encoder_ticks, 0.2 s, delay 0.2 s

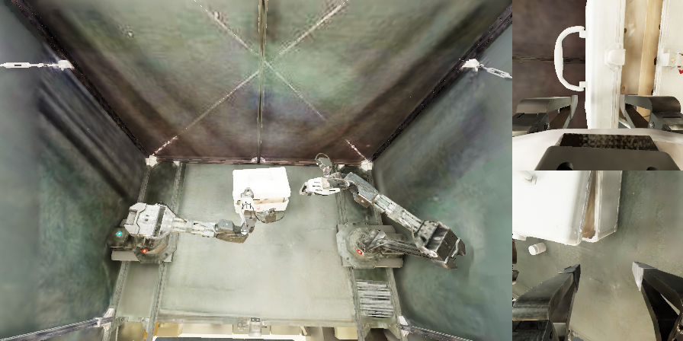R joints -44 -26 33 16 57 33, 178 -204 229, 14 47 -87, 16 -88 -44, 55. L joints -3 16 9 65 75 -28, 172 40 202, 88 -9 -47, -48 -7 -88, 53. Camera -175 8 1137, 44 0 -90, 2 -100 1
1546,1750,2424,2231,2697,2425,55,2016,2235,2145,2787,2902,1725,53

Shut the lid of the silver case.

1546,1750,2424,2231,2697,2425,55,1980,2295,2173,2859,2945,1643,52
